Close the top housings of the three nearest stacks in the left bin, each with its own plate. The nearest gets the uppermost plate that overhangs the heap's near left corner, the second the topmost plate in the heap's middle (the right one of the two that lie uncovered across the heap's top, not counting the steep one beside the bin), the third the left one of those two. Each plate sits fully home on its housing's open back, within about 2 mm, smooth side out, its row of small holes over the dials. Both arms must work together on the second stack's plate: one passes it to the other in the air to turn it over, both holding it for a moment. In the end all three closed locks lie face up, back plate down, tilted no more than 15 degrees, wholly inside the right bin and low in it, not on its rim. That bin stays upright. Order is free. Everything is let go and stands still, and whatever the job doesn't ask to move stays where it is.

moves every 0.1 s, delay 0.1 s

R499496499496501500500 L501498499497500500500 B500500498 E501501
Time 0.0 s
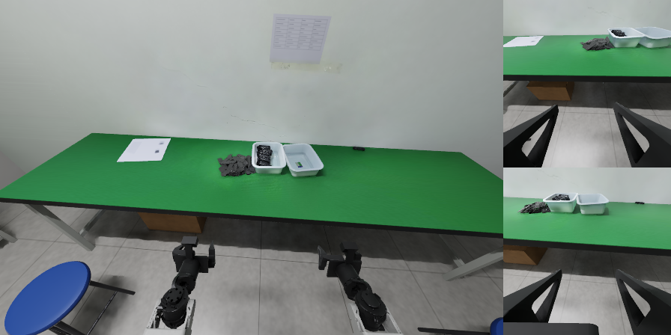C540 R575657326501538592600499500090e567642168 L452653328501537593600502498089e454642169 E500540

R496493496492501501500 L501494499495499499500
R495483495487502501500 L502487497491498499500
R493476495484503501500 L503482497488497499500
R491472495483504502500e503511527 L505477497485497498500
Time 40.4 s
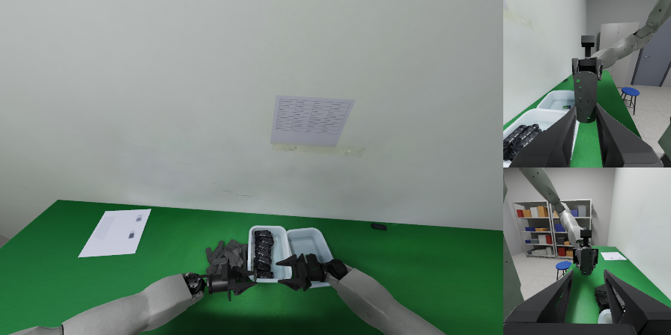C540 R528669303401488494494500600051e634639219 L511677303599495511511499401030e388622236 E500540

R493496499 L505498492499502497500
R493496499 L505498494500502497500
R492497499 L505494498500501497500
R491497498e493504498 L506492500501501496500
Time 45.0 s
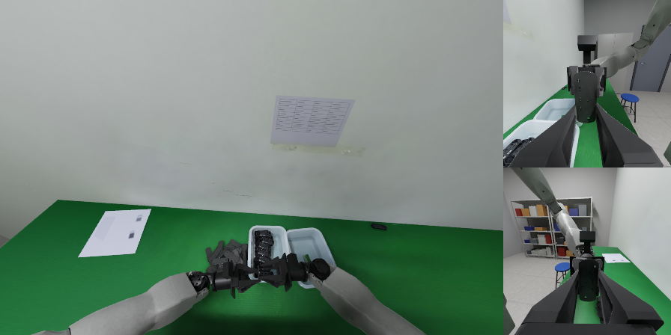C540 R511666302401489493493500600030e626644220 L514674302599487508508499400030e391626234 E500540

R500499501500500500488
R500498501500500500494
R500499500500500500494
R500499500500500500494 L500499499500501500540
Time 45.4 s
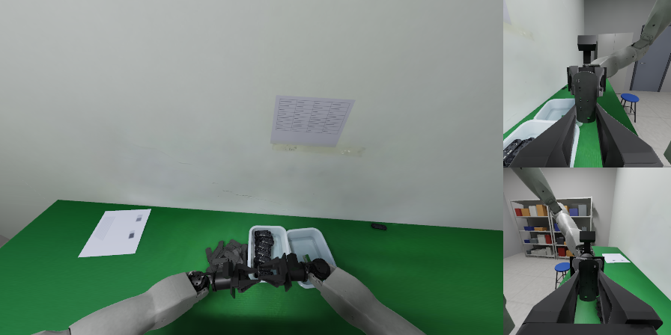C540 R511666302401489494494500600030e626644220 L514674302599487508508500400030e391626234 E500540

R500499500500500500504 L500499499500501500540
L500498501500500500540
L500498503500499500530
L500498502500499500518
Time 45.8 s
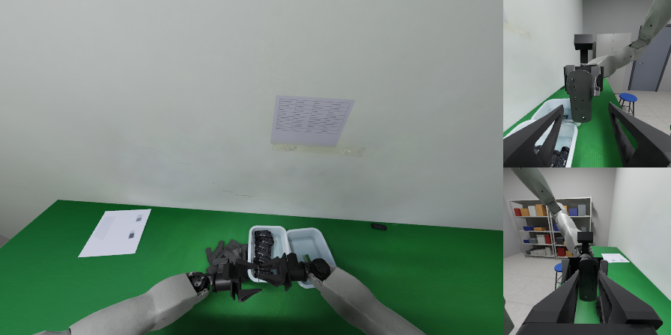C540 R511666302401489494494500600030e626644220 L514674301599487507506499400077e391626234 E500540

L500498501500500500508
L500498501
L500498501
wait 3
L497499500
L494500500
L489500499499500500500
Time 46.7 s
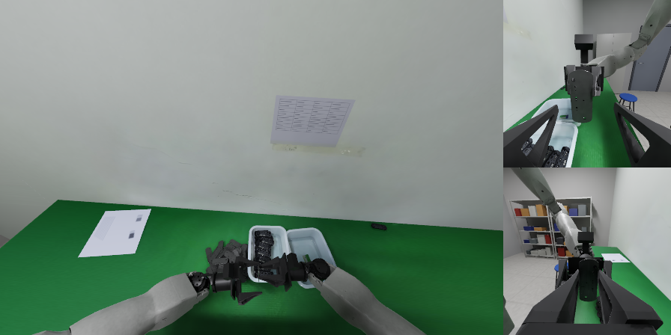C540 R511666302401489494494500600030e626644220 L514674301599487507506499400089e391626234 E500540

L486500499498500500500
L486500497494501501500e493495490
L487500496490501502500e493494490
L492500492484502502500
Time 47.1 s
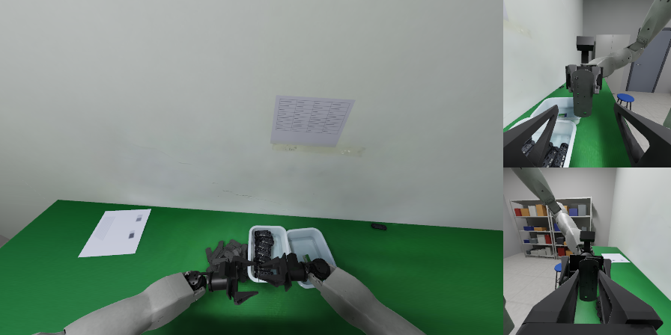C540 R511666302401489494494500600030e626644220 L510674302599488506506494400089e389625233 E500540

L496500486482505502500
L497498489481504502500
L497496492482504502500
L496495492482504502500
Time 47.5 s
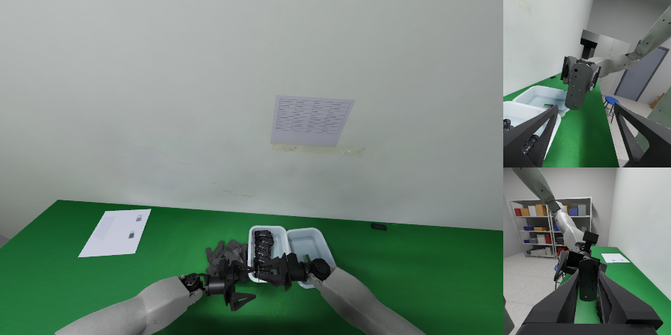C540 R511666302401489494494500600030e626644220 L509675297600492504501469405089e387623232 E500540

L496495493482504503500
L497495493482504503500
L497496492482505502500
R500498500 L497495492482504502500
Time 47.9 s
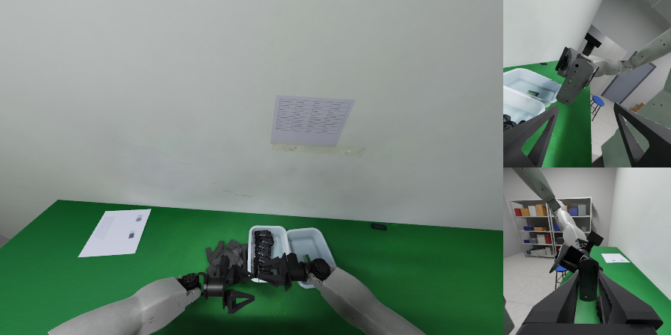C540 R511666302401489494494500600030e626644220 L509674293600496499497442418089e385620232 E500540

L497496492481504502500e497496496
L497495492481504502500e497496495
L497495493482504502500
L498498488481504503500
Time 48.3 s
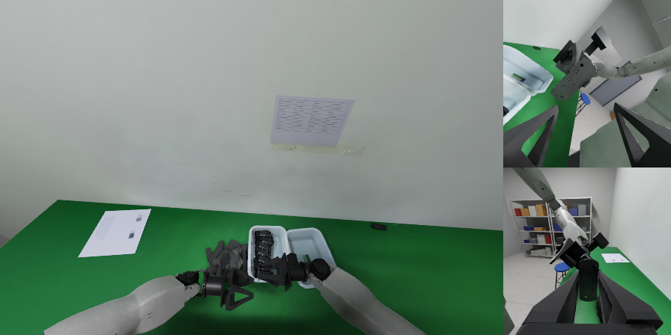C540 R511666302401489494494500600030e626644220 L508673292600497495495425434089e384619232 E500540

L498498489481504503500
L497496491481504502500
L497496493482504502500
L497496493482504502500
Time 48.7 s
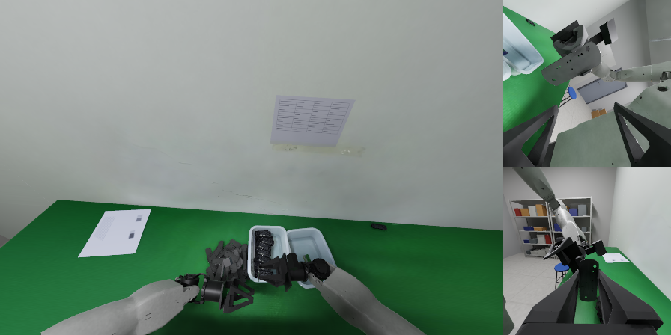C540 R511666302401489494494500600030e626644220 L508673287599498489493410458089e383618231 E500540

L497496493482504502500
L497496492482504503500
L498496493482504503500
L501496497485504502500e502501500
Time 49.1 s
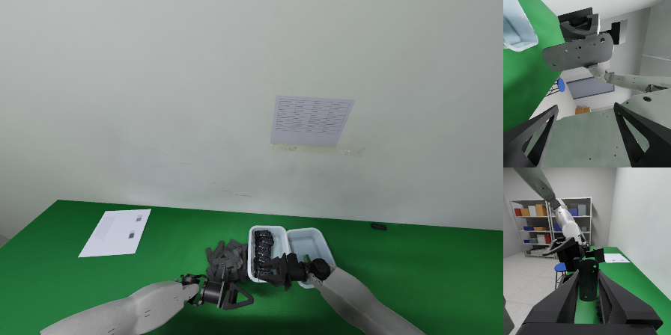C540 R511666302401489494494500600030e626644220 L507672284599497484495402483089e383618232 E500540

L504496501487503501500e504503503
L508497509492501501500
L511498511496501500500
L510498511
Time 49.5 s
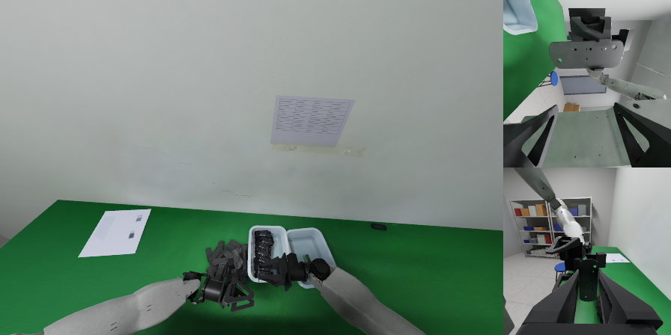C540 R511666302401489494494500600030e626644220 L509672284598497481496400499089e384619233 E500540

L507496513
L503497511e502495514
L502498510e500493515
L501497511
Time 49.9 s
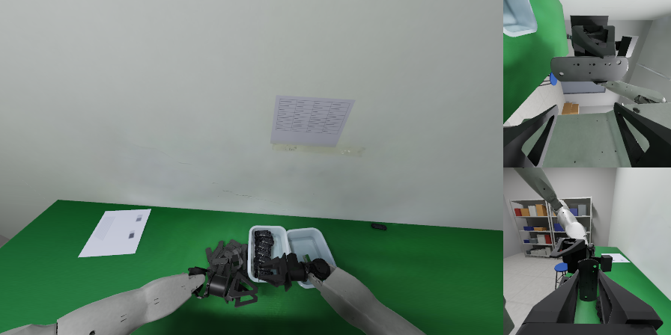C540 R511666302401489494494500600030e626644220 L511672287598496480496400500089e386620237 E500540

L501494514
L502496509
L502498507
L501498505e500494509
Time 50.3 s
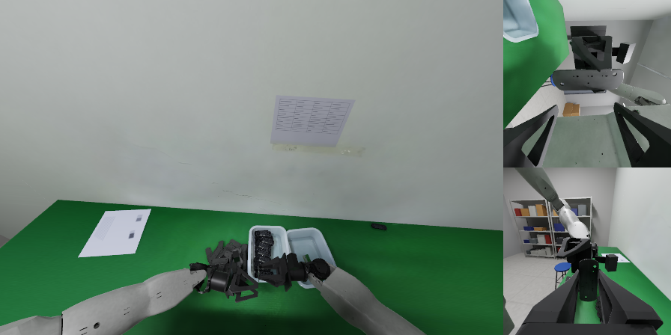C540 R511666302401489494494500600030e626644220 L512671291598497481497400499089e387619240 E500540

L501498503e499493508
L500497503
L499495506
L499497503
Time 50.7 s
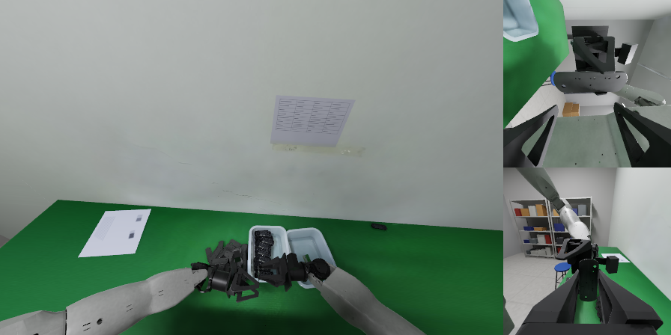C540 R511666302401489494494500600030e626644220 L512672291598497480497400500089e387619242 E500540

L499498502
L499498501
L499498501
hold
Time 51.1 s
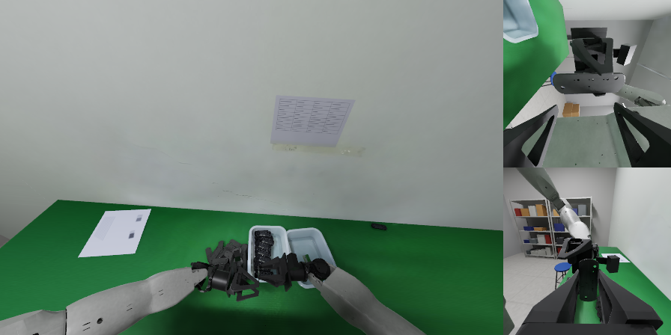C540 R511666302401489494494500600030e626644220 L512671292598497480496400499089e387619242 E500540

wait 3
L500498502
L500498504
L501497508500499500500
L501496512
L501496514499499500500e502494512
L502496514e502493514
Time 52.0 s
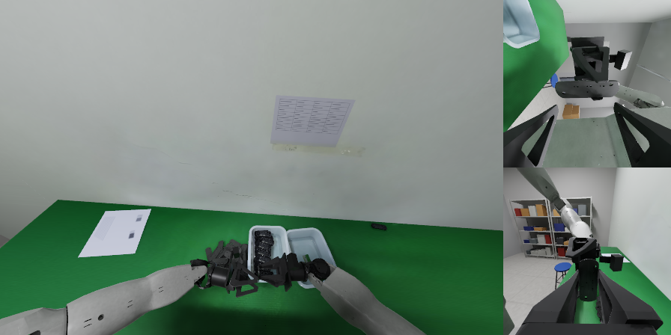C540 R511666302401489494494500600030e626644220 L512671295598496482496400500089e387618243 E500540

L502496510
L502495511501499500500
L503497508
L503498506
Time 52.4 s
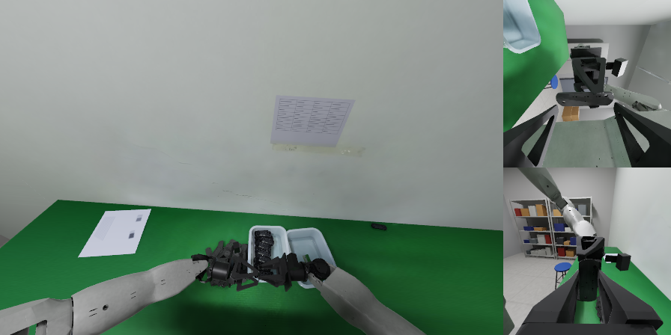C540 R511666302401489494494500600030e626644220 L512670299598496483496400500089e388617247 E500540

L503498506e502494511
L503498507e502493513
L502498508
L502495509
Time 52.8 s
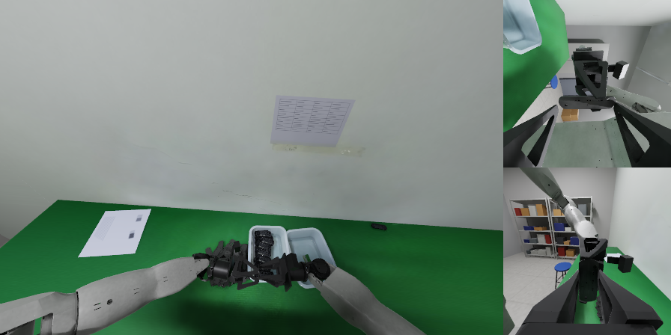C540 R511666302401489494494500600030e626644220 L512671301598497483497400501089e388616250 E500540

L502498504
L502499501
L502498500e500496505
L502498500e500495505
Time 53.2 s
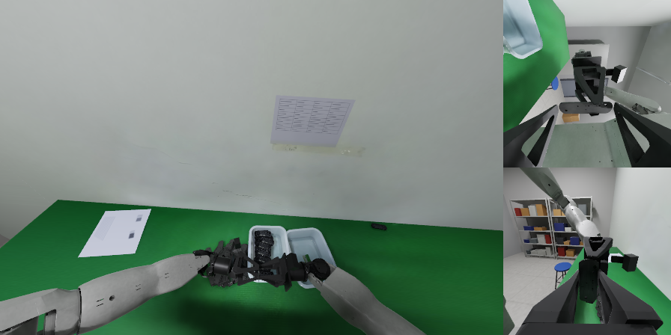C540 R511666302401489494494500600030e626644220 L513670303599497483497400500090e389616251 E500540

L501497501
L501497501
hold
hold
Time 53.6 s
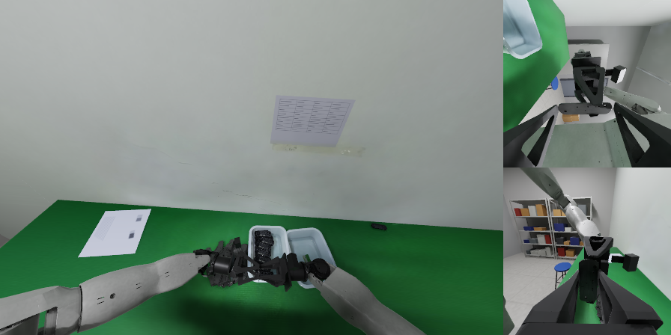C540 R511666302401489494494500600030e626644220 L513670304599497483497400500090e389615252 E500540

hold
hold
L500498501
L501498500
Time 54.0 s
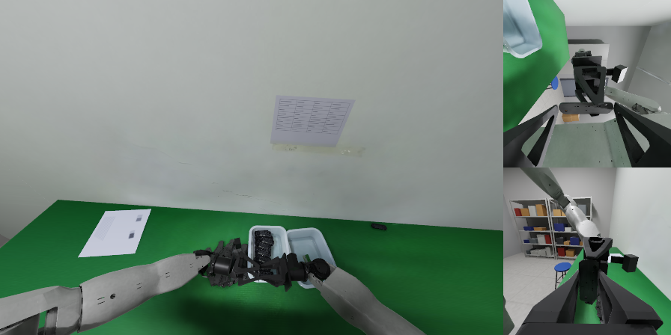C540 R511666302401489494494500600030e626644220 L513670303598497483497400500090e389615252 E500540

L502499498
L503500498
L504500497
L503499497e501495506
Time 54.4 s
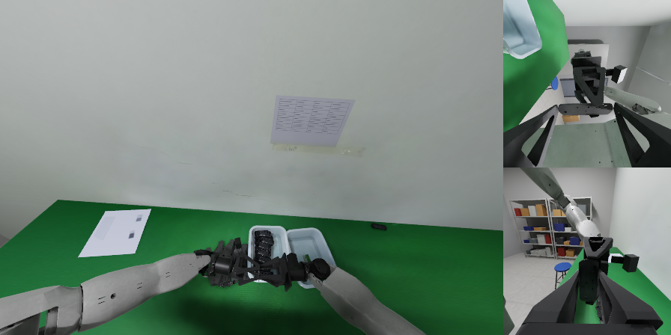C540 R511666302401489494494500600030e626644220 L513670303599497483496400500090e389615252 E500540

L502499498e500495505
hold
L499496503
hold
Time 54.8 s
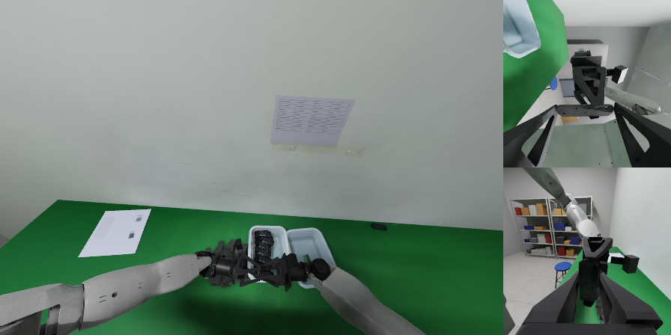C540 R511666302401490494494500600030e626644220 L514670303599496483496400500090e389615254 E500540

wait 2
L499500499
L498501499501500501500
L498500499
hold
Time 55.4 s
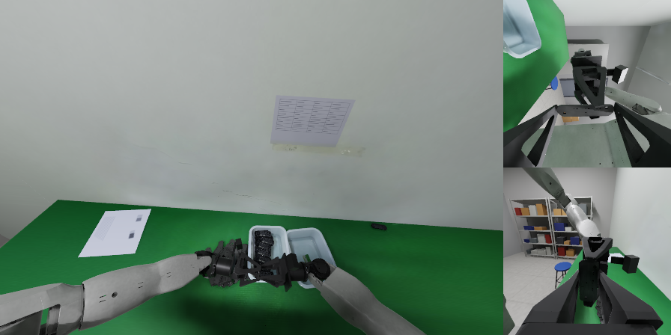C540 R511666302401489494494500600030e626644220 L514670303598496483496400500090e389615254 E500540

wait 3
L498500501
L497500501
L497499501
L498499501
hold
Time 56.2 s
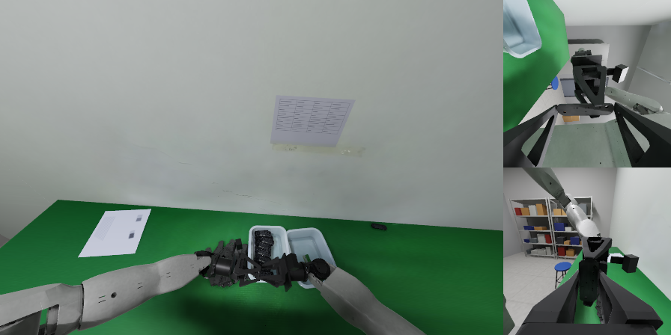C540 R511666302401489494494500600030e626644220 L514670302598497483497400499090e389615253 E500540

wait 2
L500499500501500500494
L500499500501500500494
L500498500500500500488
L500498500500500500488
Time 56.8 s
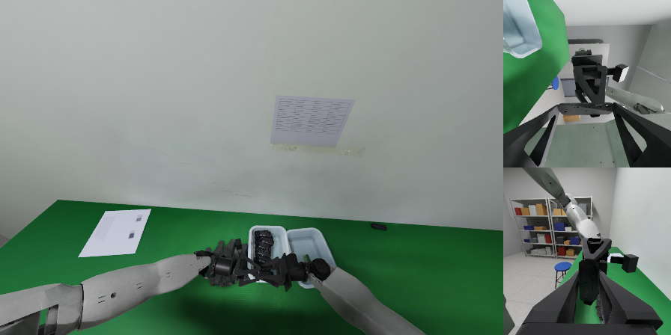C540 R511666302401490494494500600030e626644220 L514671302598497483497400499085e389614253 E500540

L500498500500500500488
L500498500500500500494
L500498500500500500494
L500499500500500500494
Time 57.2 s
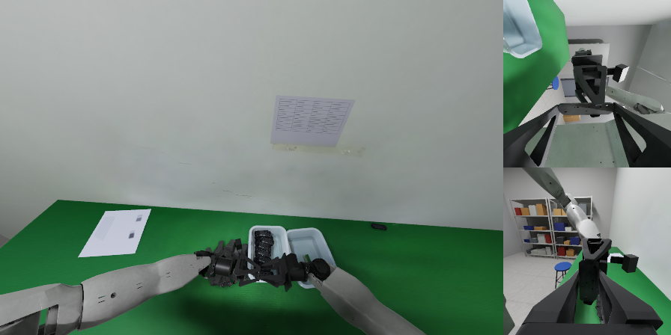C540 R511666302401490494494500600030e626644220 L514671302598497483497400499085e389614253 E500540

L500499500500500500504
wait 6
R500499500500500500526
R500499500500500500526
R500498500500500500518
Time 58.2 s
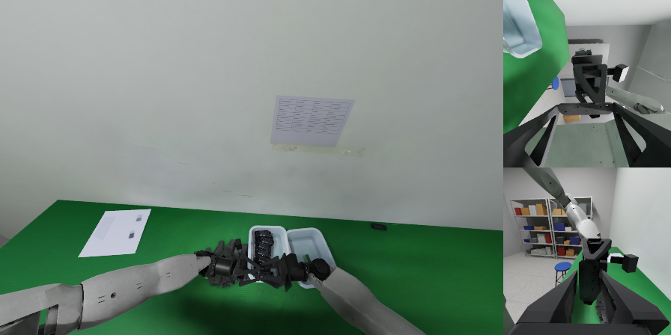C540 R511666302401490494494500600045e626644220 L514671302598497483497400499085e389614253 E500540

hold
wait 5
R504499501
R508500501
R517501501 L496499501
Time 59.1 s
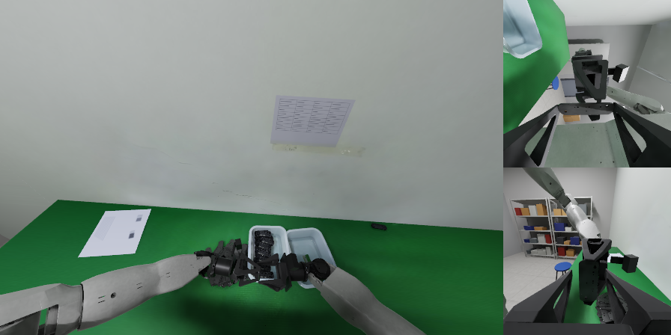C540 R511666302401489493493500600054e627644220 L514671302598497483497400499085e389614253 E500540

R525503501 L492499502
R535506502 L489503504501500504500
R540509502 L489507505501499508500
R531508501 L491505505501499507500e494488504
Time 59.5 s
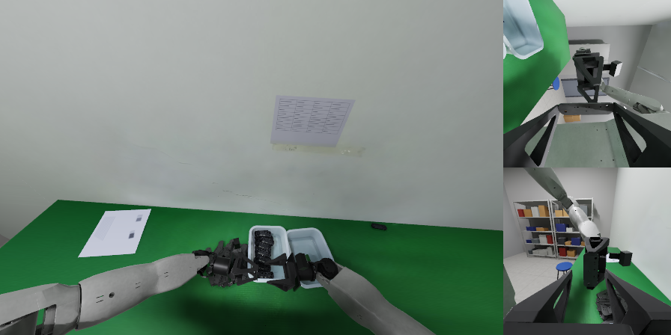C540 R522667302401488493493500600054e631641219 L511673304599502484502400497085e388613254 E500540

R530508501 L497505503500500508500e496489506
R533507501 L503507505501500511500
R537508502 L505507508502499512500
R540510502499500500500e510492494 L505507506502499512500
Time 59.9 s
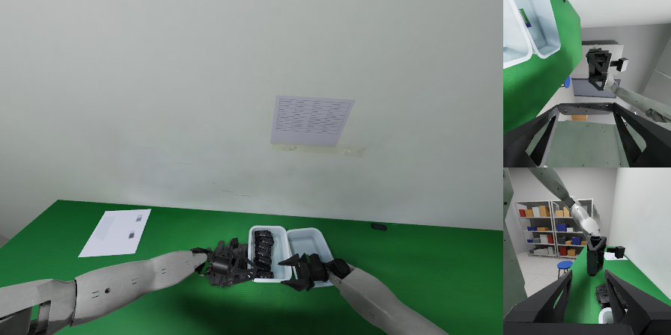C540 R532669303401488492492500600054e636638218 L510677305598515484514401497085e386610255 E500540

R541510502e508493494 L505509505502499512500
R539510502 L506508505502499512500
R538510501 L506509505501499512500
R539510501 L507509505501499512500
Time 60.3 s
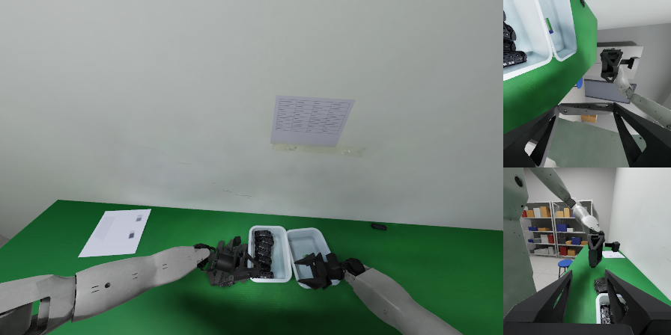C540 R547672304401487492492500600054e639636216 L511682308594533487532406495085e387609256 E500540

R539510501500500500500 L507509504502499512500
R540509503 L510509504502500513500
R540509503 L511510505502500514500
R532507503 L510507505502500512500
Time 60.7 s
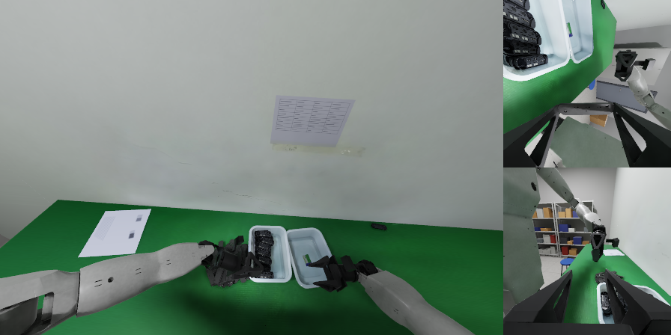C540 R562676304401487492491500600054e642633216 L512688310585551490551414493085e388609259 E500540

R525505503 L511508505502499513500
R520503502 L510514505502499516500e514510507
R512501501 L512516506502499518500e518514509
R506500501 L516513505502499517500
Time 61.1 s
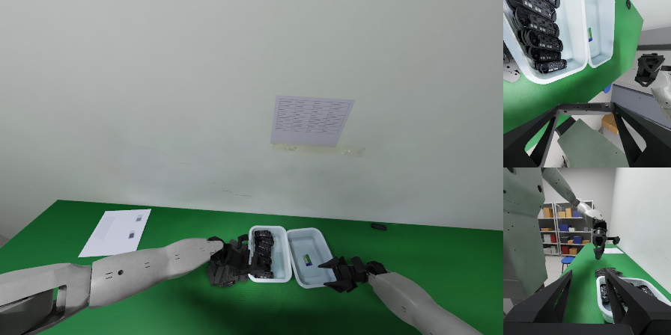C540 R570678304401487492492501600054e644632216 L513694315571570494570429491085e392611263 E500540

R503499501e506493506 L515518500501500518500
R502499501e506492506 L514517503501500518500
R504498503 L515513509502499518500e530519511
R502498502 L514512512503498518500e533521510
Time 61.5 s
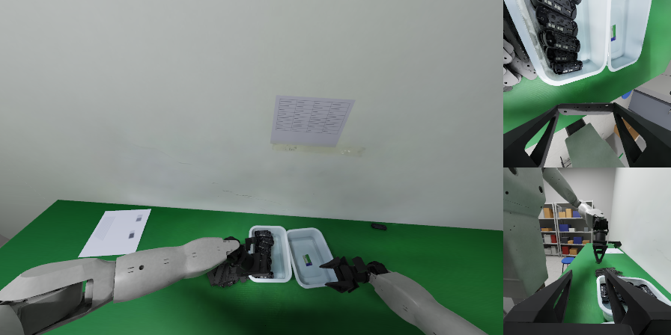C540 R572678305401487492492501600054e645630217 L516702316549587496587451491085e401616268 E500540

L516515506502498518500
L514524495501500519500
L515519501502500518500
Re505493505 L515515508502499518500
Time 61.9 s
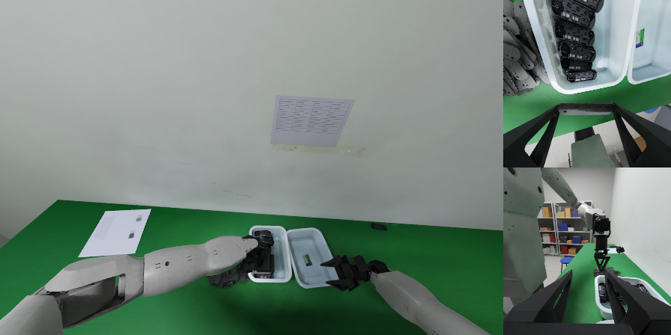C540 R572678306401487493492500600054e646630218 L518710319523597501597477492085e413621274 E500540

Re505493506 L514515510502499516500
R502497501 L513512511503500513500
R501497501 L509504513503500509500e529473537
L506503513503500505500e521486521
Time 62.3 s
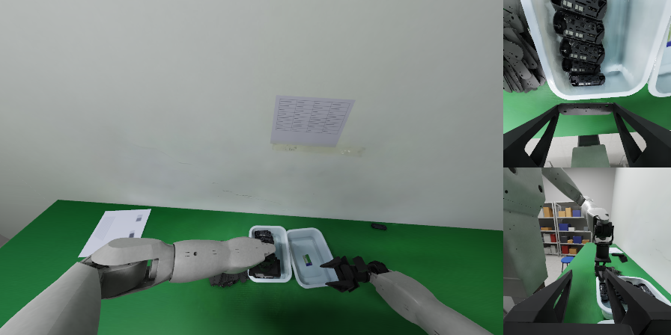C540 R572678305401488492492501600054e647629219 L521718319503600502600497493085e426619285 E500540

L506503510502500502500
L504506503
L500511494
L500510494499501502500
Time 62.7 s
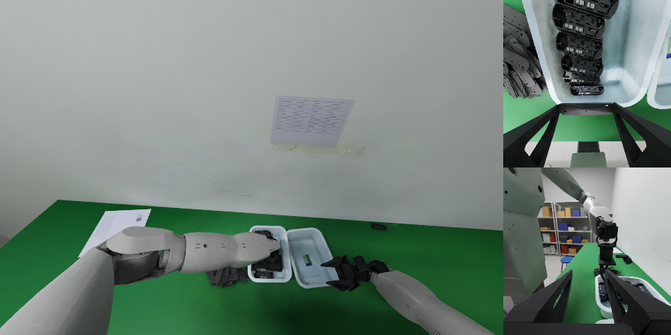C540 R572678305401488492492500600054e647629219 L522719324500600505600501494085e431615290 E500540

L502508497
Re503495505 L504506498
Re503495505 L503506497e502512490
R501498501 L501504497e500511490
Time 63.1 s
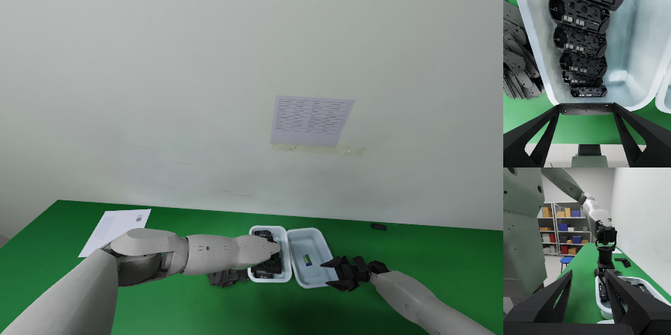C540 R572678305401487492492501600054e647628219 L522722323498600505600502494085e433617290 E500540

L500504494
L498503493
L500500497
L500499498
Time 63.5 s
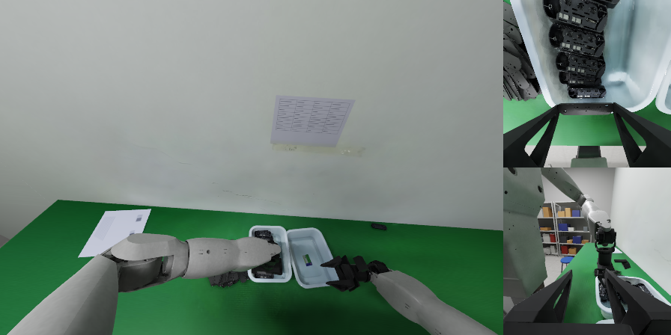C540 R572678305401487493492500600054e648628219 L523723323499600505600502493085e433619288 E500540

L500499498
L500499498
L501499498
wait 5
L500501499
L500504499500499499500
L500509499e501513487
L500511499499499499500e502518483
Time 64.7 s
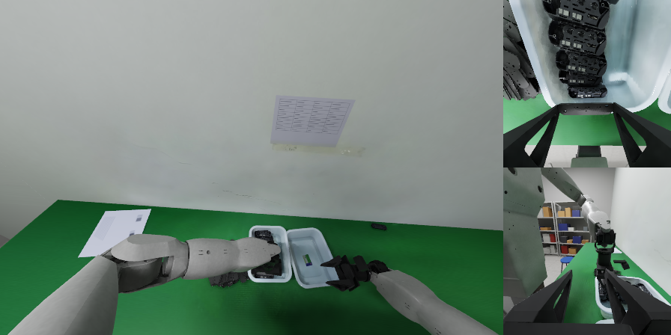C540 R572678305401487492492500600054e648628220 L523724323499600505600501494085e433620287 E500540

L500512495
L498512493
L500508498
L501505502e503511488
